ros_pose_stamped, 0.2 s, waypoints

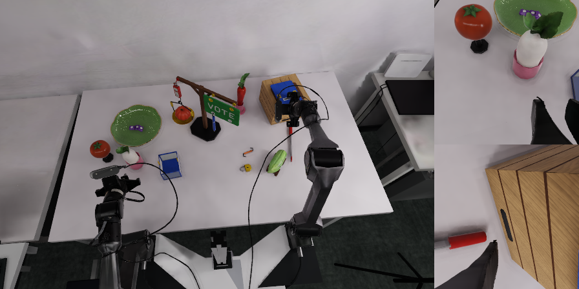R 511 -356 126, 58 -5 -81, 81 -6 58, 99. L 208 342 204, 73 17 -66, 22 -98 -2, 23. Camera -148 1 1034, 49 -1 -87, -7 -100 -3
right_pose: {position: {x: 0.5112, y: -0.3557, z: 0.1258}, orientation: {x: 0.699, y: 0.647, z: 0.207, w: 0.225}}
right_gripper: {position: 0.0994}
left_pose: {position: {x: 0.2080, y: 0.3419, z: 0.2042}, orientation: {x: -0.906, y: -0.097, z: -0.408, w: 0.053}}
left_gripper: {position: 0.0227}

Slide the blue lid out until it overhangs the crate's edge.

right_pose: {position: {x: 0.5083, y: -0.3529, z: 0.1238}, orientation: {x: 0.702, y: 0.650, z: 0.200, w: 0.213}}
left_gripper: {position: 0.0238}
